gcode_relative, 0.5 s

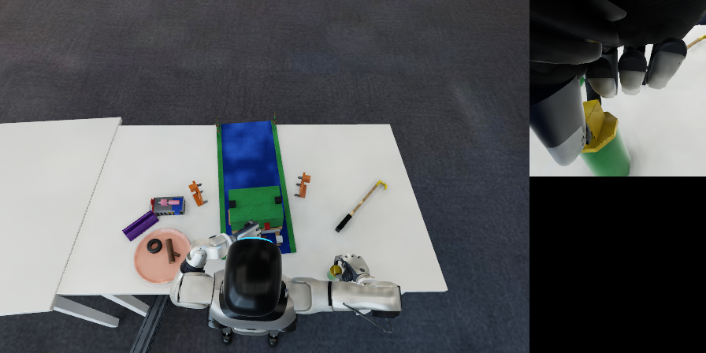R 135 -267 67, -4 40 -91, -100 -8 1, 25, tips -12 -79 124, -13 -116 124, -1 -83 78, 13 -85 73, 29 -88 66. L 233 29 116, 52 7 -85, 15 -99 1, 28, tips 20 69 134, 19 110 132, 19 80 82, 32 83 74, 44 86 63. Camera -161 -29 1119, 51 1 -86, 5 -100 2

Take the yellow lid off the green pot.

T1 G91 G1 X9.0 Y21.8 Z30.4 A-0.5 B-0.2 C0.5 S0.0
T2 G91 G1 X12.0 Y-1.4 Z-20.9 A0.0 B0.0 C0.0 S33.0
